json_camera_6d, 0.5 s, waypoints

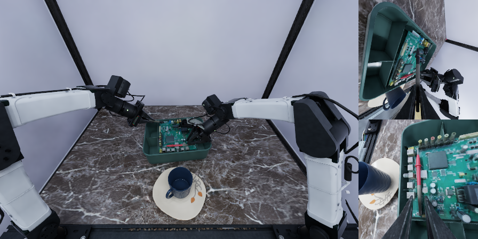R 46 97 622, -74 60 30, -6 -50 86, 21. L -121 4 614, 73 36 58, 50 -86 -11, 7. Camera 578, -1 -76 -65
{"right": {"position": [0.046, 0.097, 0.622], "rotation": [-0.673, -0.617, -0.408, -0.061, -0.503, 0.862], "gripper": 0.021}, "left": {"position": [-0.121, 0.004, 0.614], "rotation": [-0.459, -0.369, 0.808, 0.503, -0.858, -0.106], "gripper": 0.007}}

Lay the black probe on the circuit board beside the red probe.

{"right": {"position": [0.050, 0.052, 0.594], "rotation": [-0.589, -0.785, -0.193, 0.203, -0.374, 0.905], "gripper": 0.021}, "left": {"position": [-0.085, -0.015, 0.593], "rotation": [-0.531, -0.391, 0.752, 0.425, -0.890, -0.163], "gripper": 0.000}}
